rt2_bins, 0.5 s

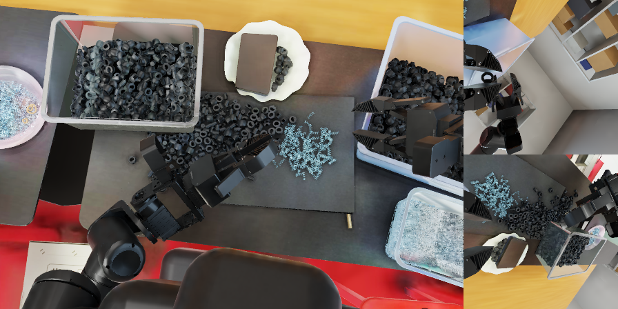R 377 -173 205, 20 72 -66, 85 20 48, 37. L 314 -17 204, 59 -79 18, -58 -25 77, 15. Camera 156 27 1007, 17 2 -99, 12 -99 0

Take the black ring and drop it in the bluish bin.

0 102 174 127 160 103 119 146 128 128 128 128 128 128 234
